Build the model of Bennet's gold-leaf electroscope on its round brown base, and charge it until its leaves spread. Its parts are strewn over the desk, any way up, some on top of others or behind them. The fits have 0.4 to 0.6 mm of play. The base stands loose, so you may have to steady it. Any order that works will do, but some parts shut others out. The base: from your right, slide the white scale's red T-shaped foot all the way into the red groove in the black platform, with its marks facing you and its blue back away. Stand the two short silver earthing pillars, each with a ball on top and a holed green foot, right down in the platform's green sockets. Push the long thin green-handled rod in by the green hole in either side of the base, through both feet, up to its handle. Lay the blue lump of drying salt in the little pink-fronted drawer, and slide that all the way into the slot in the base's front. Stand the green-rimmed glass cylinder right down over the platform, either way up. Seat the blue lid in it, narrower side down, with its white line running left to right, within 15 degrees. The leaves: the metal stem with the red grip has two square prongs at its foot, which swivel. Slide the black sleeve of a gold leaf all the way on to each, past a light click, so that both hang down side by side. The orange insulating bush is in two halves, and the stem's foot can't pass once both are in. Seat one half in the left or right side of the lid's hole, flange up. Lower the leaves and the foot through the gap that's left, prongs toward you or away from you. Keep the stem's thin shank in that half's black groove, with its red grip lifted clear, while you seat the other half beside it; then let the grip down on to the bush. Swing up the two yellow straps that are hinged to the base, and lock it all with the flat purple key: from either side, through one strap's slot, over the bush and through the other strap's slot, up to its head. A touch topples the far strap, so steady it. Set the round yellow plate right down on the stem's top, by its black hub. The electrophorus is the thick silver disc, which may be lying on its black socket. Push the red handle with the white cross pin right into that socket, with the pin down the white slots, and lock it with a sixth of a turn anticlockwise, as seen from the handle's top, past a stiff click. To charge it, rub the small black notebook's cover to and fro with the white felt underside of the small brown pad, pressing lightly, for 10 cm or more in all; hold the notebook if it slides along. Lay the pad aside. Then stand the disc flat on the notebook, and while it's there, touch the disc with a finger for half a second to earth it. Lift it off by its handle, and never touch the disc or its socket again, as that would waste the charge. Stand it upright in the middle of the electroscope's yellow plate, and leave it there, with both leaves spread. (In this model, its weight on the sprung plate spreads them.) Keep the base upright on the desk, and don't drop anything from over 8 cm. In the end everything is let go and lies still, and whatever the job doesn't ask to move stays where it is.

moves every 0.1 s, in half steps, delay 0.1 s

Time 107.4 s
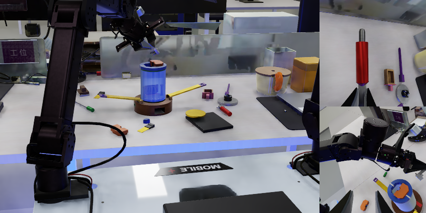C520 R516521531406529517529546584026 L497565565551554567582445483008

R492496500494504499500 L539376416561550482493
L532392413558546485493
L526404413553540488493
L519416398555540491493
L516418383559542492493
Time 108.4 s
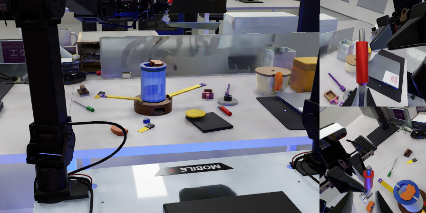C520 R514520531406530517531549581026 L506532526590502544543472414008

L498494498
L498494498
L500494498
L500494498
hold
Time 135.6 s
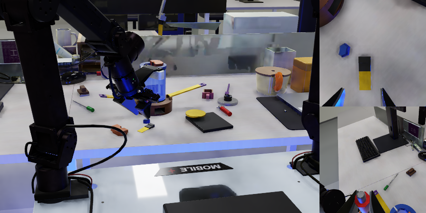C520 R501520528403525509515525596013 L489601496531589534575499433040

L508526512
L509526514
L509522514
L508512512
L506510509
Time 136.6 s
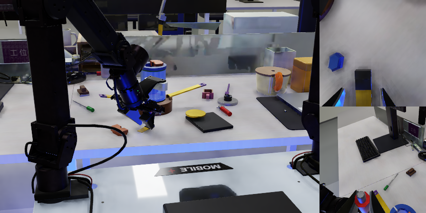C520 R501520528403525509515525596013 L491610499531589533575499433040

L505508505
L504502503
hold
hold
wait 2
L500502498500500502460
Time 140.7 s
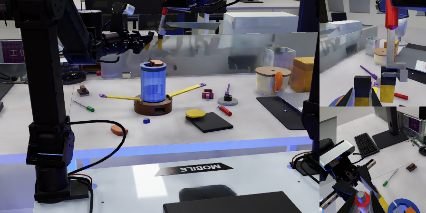C520 R500530528403524509515525596013 L494553526579498561561496421017

L503488495506504499490
L503492496
L500496498
hold
hold
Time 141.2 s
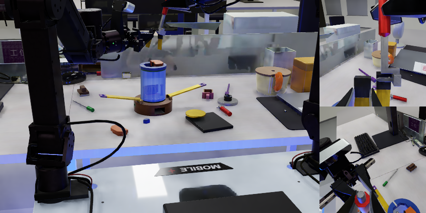C520 R500530528403524509515525596013 L494551525581496559559498419017

hold
L504500499496498497490
L509500496495498497490
L507500495
L500504500
L498508502
L500508502
L500508502
L498508502
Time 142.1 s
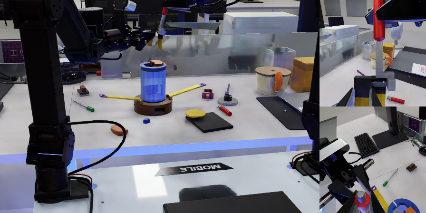C520 R500530528403524509515525596013 L496550524581495559559498419017

L500506502
L500504500
hold
hold
hold
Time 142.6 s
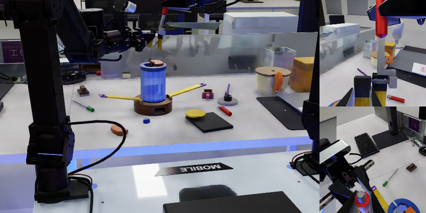C520 R500530528403524509515525596013 L496551524580496559559496420017

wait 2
L502500498
hold
L503498496
L503498495
L506498491
L508500489
L509500486
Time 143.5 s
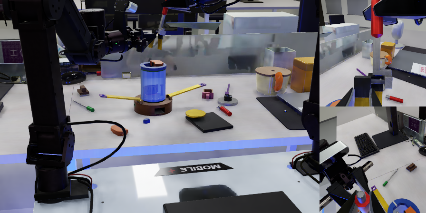C520 R500530528403524509515525596013 L497551523580496560559496420017

L509500487
L509500487
L509500487
L511500488
L511500486
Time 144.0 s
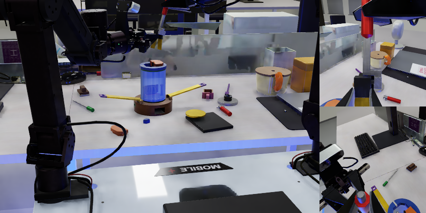C520 R500530528403524509515525596013 L498551521579496561561496421017

L511500484
L513500484
L515500485
L516500483500506500490
L513500488500508500490
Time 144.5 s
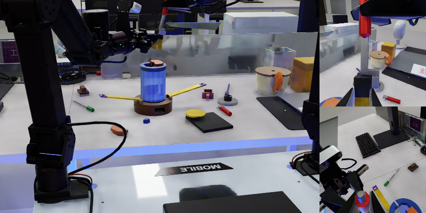C520 R500530527403524508514526596013 L498551520578496563563495422017

L507500495500508500490
L507500497500510500490
L507500497502508500490
L507498495502508500490
L507498493502506500490
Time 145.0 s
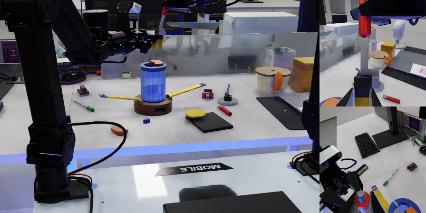C520 R500530528404525509515525595013 L498551520578496562562495422017

L507498493502506500490
L506498493
L507498493
L507498493
L506498493
L506498493
L505498495
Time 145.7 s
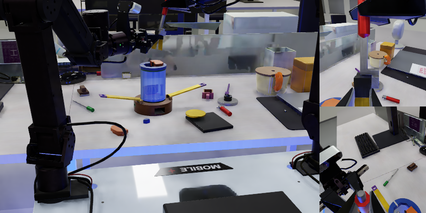C520 R500530528403525509515525596013 L499551520579496561561495421017

L505498497
L503498496
L503498496
L503498496
L503500496
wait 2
L502500498500502500514
L502500498500502500513
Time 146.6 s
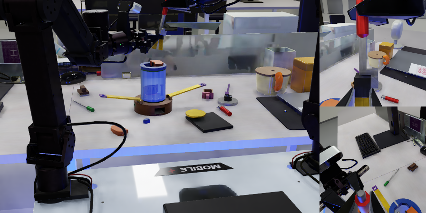C520 R500530528403524508514526596013 L499551520580496560560495420018

L502500498500500500511
L495500505
L494500507
L494500507
L495500505
L495500505
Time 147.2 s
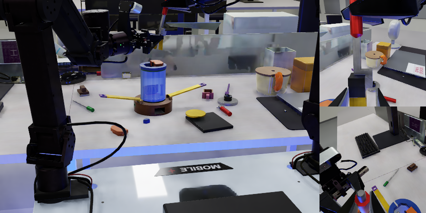C520 R500530528403524509515525596013 L500551519581496559559495419030

L495500505
L495500503
L497500504
L497500504
L497502504
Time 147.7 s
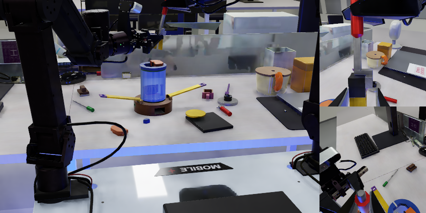C520 R500530528403524509515525596013 L500551519580495559559496420030

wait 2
L483502492500498500540
L471504482500500500540
R500502498 L458512475487498493528
R500504500 L453520472474498489509
R491528523506510489490 L462538486440492474500
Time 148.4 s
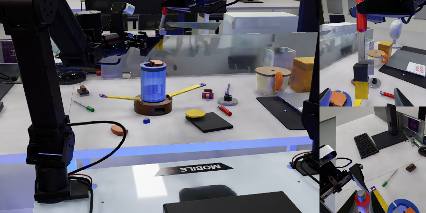C520 R500530528403524509516525596013 L494552515579496561560492421070

R483552545514520480490 L475556501414488462500
R467556561520528471490 L478570506397482455500
R457546563523530468490 L476574505391476453500
R452520547520526471490 L476572499393470452500
R450506533517524475490 L476572495395466452500
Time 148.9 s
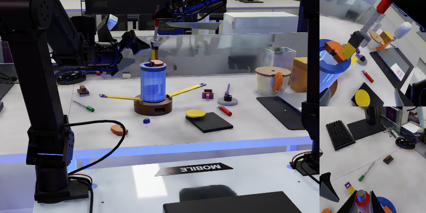C520 R493540539413539529535509593013 L488563514574517566556430455071

R470498516511514484490 L474572487397460453500
R491500506506506493490 L473572482397456453500
R503500505 L471570474399450455500
R504496503 L468568467400448457500
R502496502 L468566459402442460500
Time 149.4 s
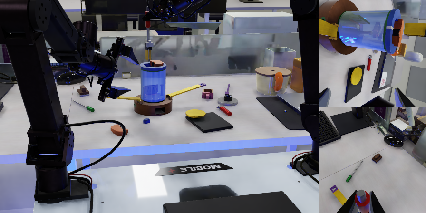C520 R488541542419545537541499591013 L483577511562545564527411537071

L466566454404438462500
L466564446407432467500
L463560439406428469500
L463556431409422473500
L462552425411420478500
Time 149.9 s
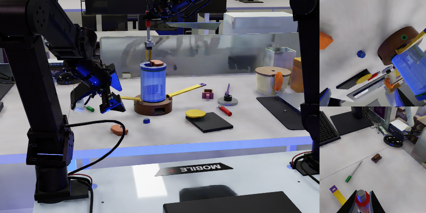C520 R488541542419545538542499591013 L475590502549572550474457587071

L466542434427432485500
L475532444443444488500
L484518466466468495500
L491510482482484498500
L495506493492494500500
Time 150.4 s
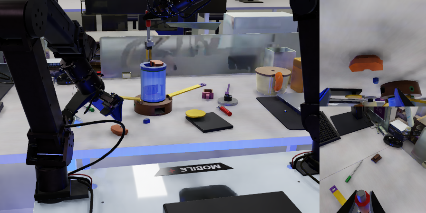C520 R488540542419545538542499591013 L469597491539585534438497578071

L495506493494496501500
L495506493
L497506493
L499504496
hold
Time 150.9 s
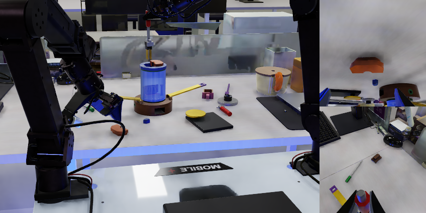C520 R488540542419545538542499591013 L468597491539586533436499577071

hold
hold
L503508505
L506518509
L511524515
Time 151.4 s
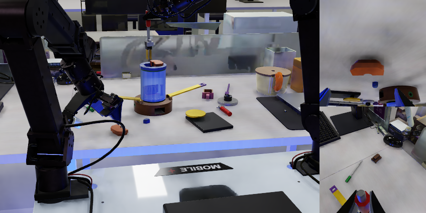C520 R488540542419545538542499591013 L468598491538587532436500576071

L513526515
L511522515
L506514511
L505512507
L507512506
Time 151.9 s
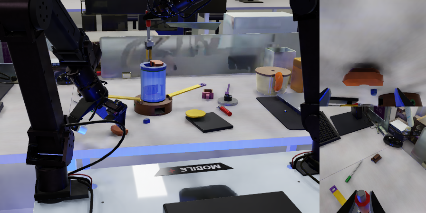C520 R488540542419545538542499591013 L470603494538587532435500576071

L507514506
L507512507
L507512506
L507512506
L504510503
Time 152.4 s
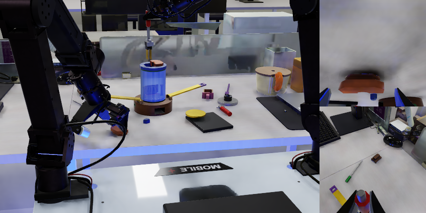C520 R488540542419545538542499591013 L472606495538587532436500576071

L502504502
hold
hold
L500502500502500500460
L500502500502500500460
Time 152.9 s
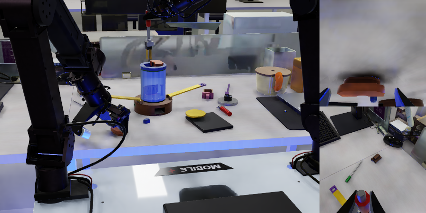C520 R488540542419545538542499591013 L472607495538587533435500576065

L500500500500500500460
L500500500500500500460
L500500500500500500460
L500500500500500500460
hold
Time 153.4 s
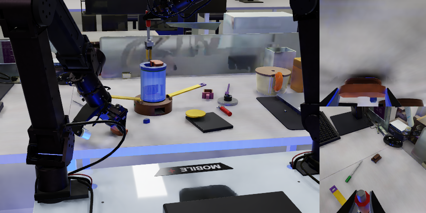C520 R488540542419545538542499591013 L472607495538586533435499576050

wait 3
L500492500
L500484500
L503456507
L505432513500502500490
L512418543500510500490
L517416567498516502490
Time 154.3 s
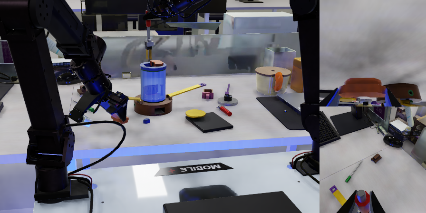C520 R488540542419545538542499591013 L473597499538586534436498577050

L524412591496522501490
L528408602496526499490
L528420595496528499490
L524432580496526499490
L521446568496526499490
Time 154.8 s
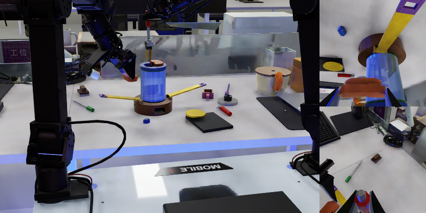C520 R488540542419545538542499591013 L479576523542586527449498586050

L520452563496524497490
L516468544496520497490
L511480527496516497490
L507488507496510497490
L504494499498506498490
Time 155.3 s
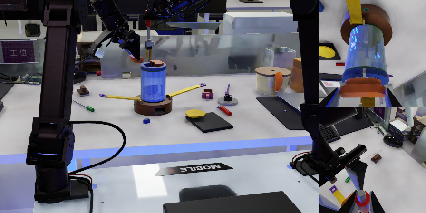C520 R488540542419545538542499591013 L483568537546586520462499592050

L503498495
hold
hold
hold
hold
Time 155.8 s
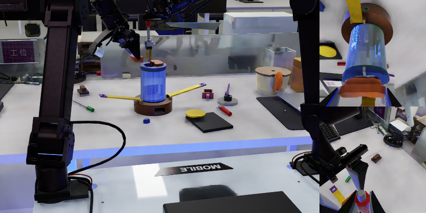C520 R488540542419545538542499591013 L483567537547586519463499593050

hold
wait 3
R500504498
R501508496
R501524496
R500530498502500502490
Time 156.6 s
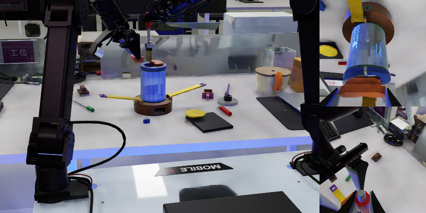C520 R488542542419546537542499591013 L483567537547586519464500593050

R500518500
R500510500
R500508500
R500512500
R500512500
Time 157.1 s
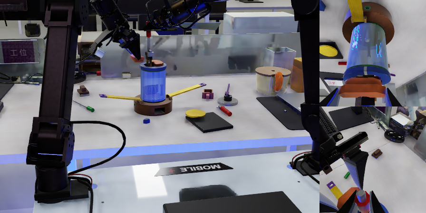C520 R488549542419545537542499591013 L483567537547586519464500593050

R498508500
R498504498
R500504498
R500508500
R500506500
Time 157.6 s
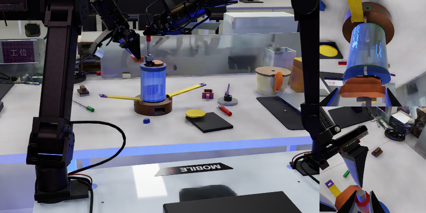C520 R488552542419545538542499591013 L483567537547586519464500593050

hold
hold
hold
hold
hold
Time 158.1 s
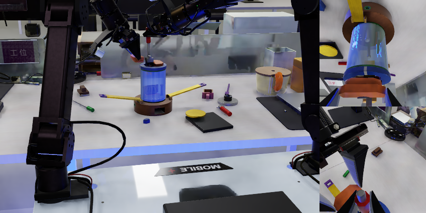C520 R488552542419545538542499591013 L483567537547586519464500593050

R500496498
R500496498
hold
hold
hold
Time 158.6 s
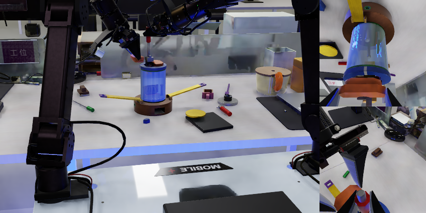C520 R488552542419544538542499591013 L483567537547586519464500593050

hold
R500506498
R500512498
R500512500500498502490
R500512500
R498512500
R498508500
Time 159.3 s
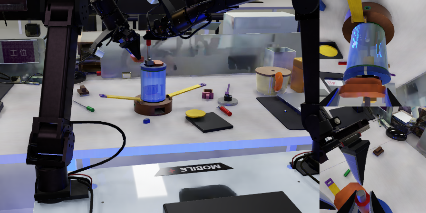C520 R488554541418544537541499591013 L483567537547586519464500593050

R500508502
R500514502
R498516500
R498516502
R500516502
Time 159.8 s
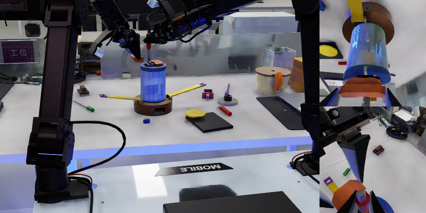C520 R488557541418543537541499591013 L483567537547586519464500593050

R500518502
R498520502
R498520502
R498518502
R498518502
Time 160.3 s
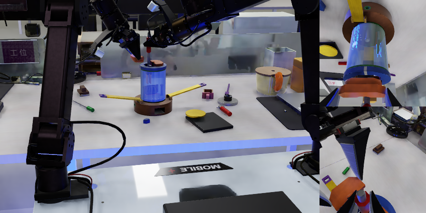C520 R488559541418543537541499591013 L483567537547586519464500593050

R497518504
R498520502
R498516502
R500510502
R500508502
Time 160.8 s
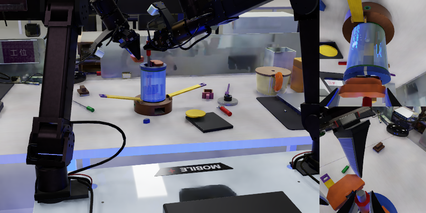C520 R488562541418543537541499591013 L483567537547586519464500593050

R500508502
R498506502
R498506502
R500504502
hold
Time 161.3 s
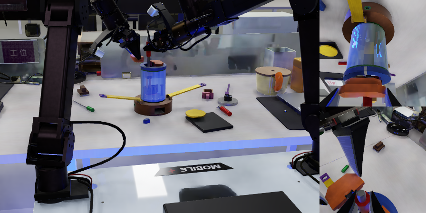C520 R488562541418543537541499591013 L483567537547586519464500593050

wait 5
R506502499
R511504498
R513504498500502498490
R515498499
R516496501
R512498502
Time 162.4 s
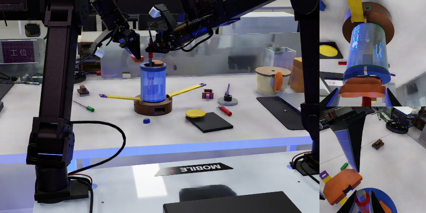C520 R490563541418544537541500591013 L483567537547586519464500593050

R506500499
R504498499
R503498496
R503498496
R504498499
R502500498
